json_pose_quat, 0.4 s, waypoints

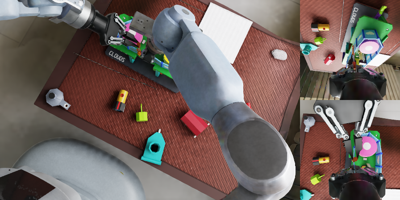R 522 -21 135, -1 25 -97, 100 5 0, 3. L 520 6 196, 16 -69 -71, 97 24 -1, 9. Camera 266 -169 1118, 13 7 -99, 45 -89 0
{"right": {"position": [0.522, -0.021, 0.135], "rotation": [0.092, -0.684, -0.718, -0.086], "gripper": 0.003}, "left": {"position": [0.520, 0.006, 0.196], "rotation": [0.297, 0.569, 0.729, -0.239], "gripper": 0.009}}

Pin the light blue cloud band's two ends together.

{"right": {"rotation": [0.091, -0.683, -0.719, -0.086], "gripper": 0.000}, "left": {"position": [0.520, 0.005, 0.193], "rotation": [0.297, 0.571, 0.728, -0.234], "gripper": 0.000}}
